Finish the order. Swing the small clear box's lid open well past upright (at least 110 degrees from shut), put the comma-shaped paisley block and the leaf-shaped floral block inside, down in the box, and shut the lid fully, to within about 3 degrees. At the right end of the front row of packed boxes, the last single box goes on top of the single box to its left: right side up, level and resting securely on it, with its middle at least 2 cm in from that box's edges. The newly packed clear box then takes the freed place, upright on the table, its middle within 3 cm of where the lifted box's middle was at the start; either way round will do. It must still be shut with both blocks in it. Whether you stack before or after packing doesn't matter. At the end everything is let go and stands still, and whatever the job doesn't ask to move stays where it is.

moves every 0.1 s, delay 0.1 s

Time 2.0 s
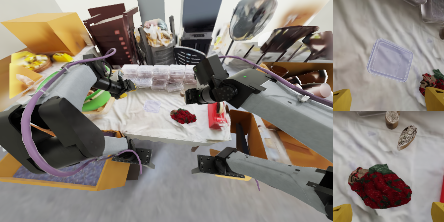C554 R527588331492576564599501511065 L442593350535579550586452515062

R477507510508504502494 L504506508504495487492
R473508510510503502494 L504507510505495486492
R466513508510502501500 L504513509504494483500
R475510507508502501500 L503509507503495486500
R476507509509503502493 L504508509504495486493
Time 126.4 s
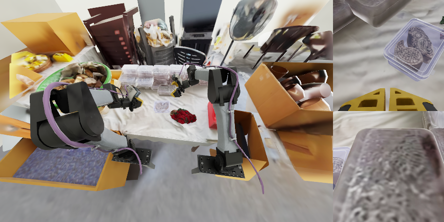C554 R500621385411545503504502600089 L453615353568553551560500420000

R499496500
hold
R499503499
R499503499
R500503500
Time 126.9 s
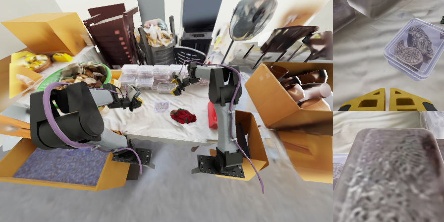C554 R500617385410543504504499600089 L453616353568553551560500420000

R500504500
R500504500
R500504500
R500504500
R500504500
R500504500
R500504500
R500504500
R500504500
R500504500
R500504500
R499503505499503500490
R497503510499505500490
R493502521499509500490
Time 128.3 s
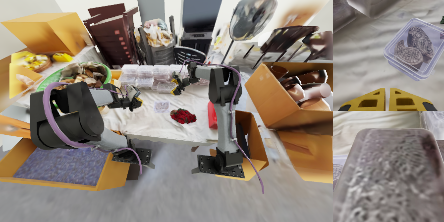C554 R499617385410543504504499600089 L453616353568553551560500420000

R490503529498512500490
R488506537498515499490
R487507544499516498490
R488505547501516497490
R490503544502514498490
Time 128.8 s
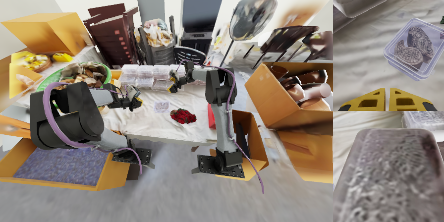C554 R494618395410541513515502599089 L453616353568553551560500420000

R493502537502513498490
R495504531501511498490
R496506527501509497490
R497506524502508497490
R498506520502507497490
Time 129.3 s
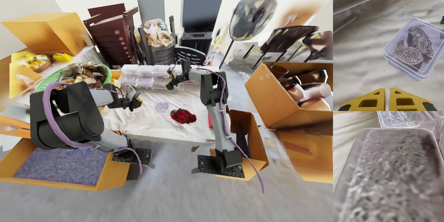C554 R490620405411541521524502597089 L453616353568553551560500420000

R499505516502506498490
R499505515502505498490
R500506514503505498490
R500506514503505498490
R500505513503505497490
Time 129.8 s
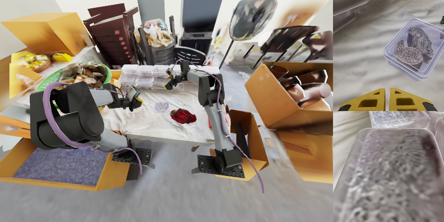C554 R489623407412542522525504597089 L453616353568553551560500420000

R500503513504505498490
R501502511504505498490
R501502510503504498490
R502502510503504497490
R502503509503504497490
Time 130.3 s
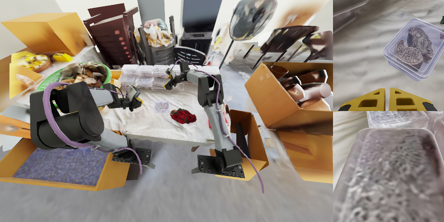C554 R488623408412542522526503597089 L453616353568553551560500420000

R502502509503504497490
R502501508503504497490
R502501508502504498490
R503501507502503498490
R503501505
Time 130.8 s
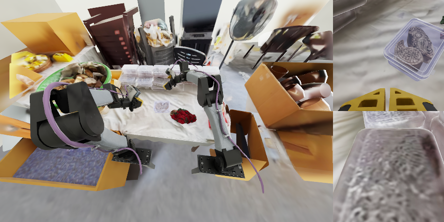C554 R488624409413543525528501596089 L453616353568553551560500420000

R502501503
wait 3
R499501500
R497501500
R494501500
R492502501
R491502500
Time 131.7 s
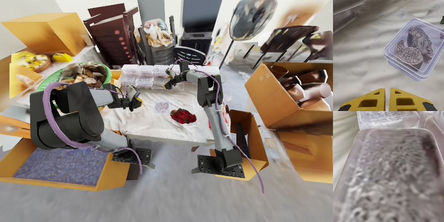C554 R488624411414543527530500596089 L453616353568553551560500420000

R491502499
R493502497
R495502497
R496502496
R496502497
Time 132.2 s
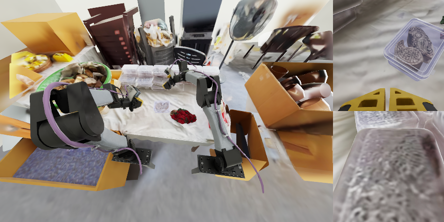C554 R487624412414543528530499595089 L453616353568553551560500420000

R496502497
R496502497
R497502497
R498502497
R498502497
R498502497
R499502498
R500502498
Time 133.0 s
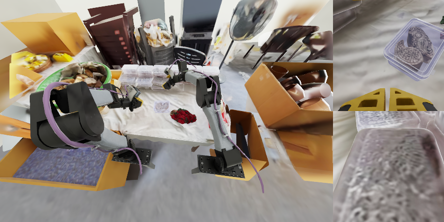C554 R486624411414543527530499595089 L453616353568553551560500420000

R500502498
R500501498
R500502498
R500502499
R500501499
R500501499
R500501499
R500502499
R500501499
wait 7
R501501500500501500514
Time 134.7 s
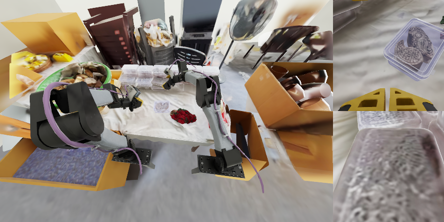C554 R486624411414543526529500596089 L453616353568553551560500420000

hold
hold
hold
R501498501
R501497501
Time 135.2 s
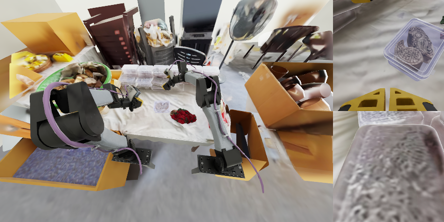C554 R486625410414543526529501596092 L453616353568553551560500420000

R504495502
R507492504
R509489503
R512487501
R514483499
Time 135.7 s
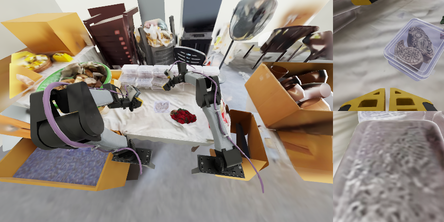C554 R486626410414544526529501596092 L453616353568553551560500420000

R518478497
R521467498503500501500
R522457497505500501500
R523448494507499501500
R524446488507498500500
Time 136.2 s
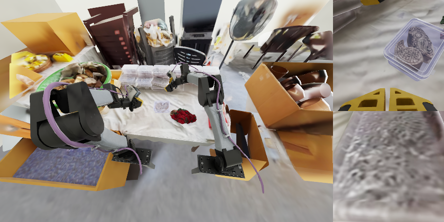C554 R491628408415546525530505595092 L453616353568553551560500420000

R517451476507496499500
R509459465507495498500
R503467462507494497500
R497472463509494497500
R491476463510493496500
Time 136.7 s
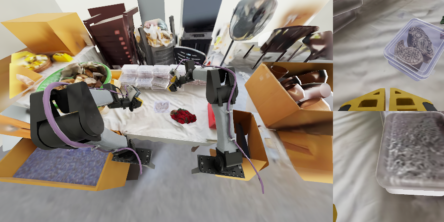C554 R497619397415548522527504596092 L453616353568553551560500420000

R487480460510492495500
R491479476511494496500
R492481478512495495500
R493485475513494493500
R492489466512493491500
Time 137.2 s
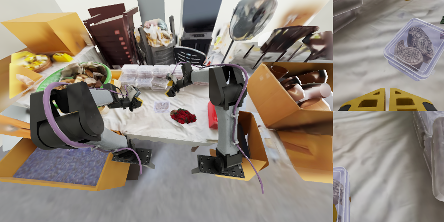C554 R492618382415551515517499598092 L453616353568553551560500420000

R494485478511495493500
R492487477511494493500
R493492474511493492500
R493497467511492490500
R495493478510494492500
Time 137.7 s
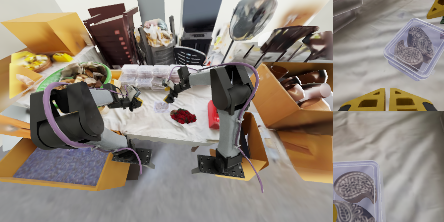C554 R488620369419558510507492599092 L453616353568553551560500420000

R496492481510494492500
R499494484510495492500
R501497482509495492500
R501496484508495493500
R500494487507495494500
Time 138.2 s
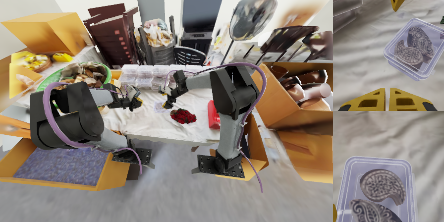C554 R484623359423564507497485599092 L453616353568553551560500420000

R502492491507497495500
R503492493506498496500
R503491493506498496500
R502491494506497496500
R502491493506497496500
